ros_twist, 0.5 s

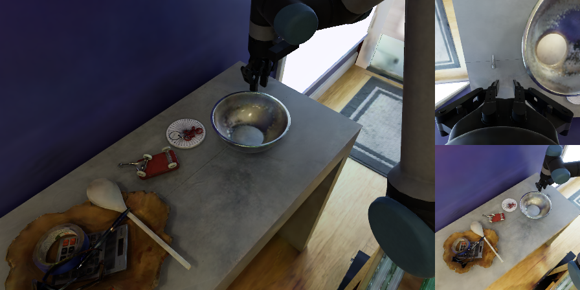R 547 -172 62, -1 0 -100, 13 99 0, 32. Camera 161 483 662, 42 -51 -75, -77 -63 0

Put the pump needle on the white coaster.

twist: {linear: {x: -0.065, y: -0.043, z: -0.011}, angular: {x: 0.00, y: 0.00, z: 0.00}}
gripper: {position: 0.032}
